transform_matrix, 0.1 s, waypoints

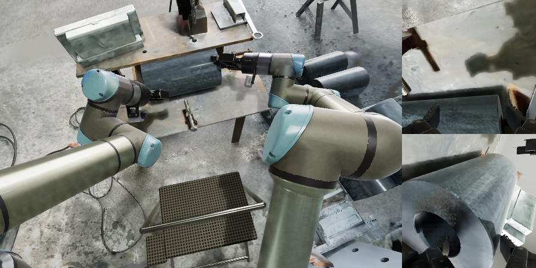R 831 -20 128, 23 95 -19, -48 28 83, 69. L 653 195 107, 51 -11 -85, -4 99 -16, 87. Camera 206 -56 730, 44 9 -89, 9 -99 -5
right matrix: -0.843 -0.484 0.235 0.831 0.104 0.283 0.954 -0.020 -0.528 0.828 -0.188 0.128; gripper: 0.069
left matrix: -0.857 -0.043 0.513 0.653 -0.118 0.986 -0.115 0.195 -0.501 -0.159 -0.851 0.107; gripper: 0.087

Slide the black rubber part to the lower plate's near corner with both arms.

right matrix: -0.847 -0.478 0.231 0.829 0.101 0.282 0.954 -0.014 -0.521 0.832 -0.191 0.127; gripper: 0.070
left matrix: -0.854 -0.049 0.517 0.653 -0.122 0.986 -0.109 0.195 -0.505 -0.156 -0.849 0.107; gripper: 0.088
